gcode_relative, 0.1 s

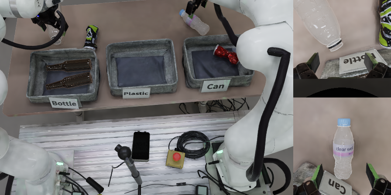R 621 -304 95, -1 -1 -100, 66 -75 0, 87. L 546 334 108, 1 0 -100, -36 -93 0, 87. Camera -188 -17 1033, 39 -3 -92, -7 -100 0

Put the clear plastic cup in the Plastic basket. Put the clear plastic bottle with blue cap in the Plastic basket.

T1 G91 G1 X0.0 Y0.0 Z0.0 A0.0 B0.0 C0.0 S86.5
T2 G91 G1 X23.7 Y7.3 Z0.2 A0.0 B0.0 C6.4 S86.8
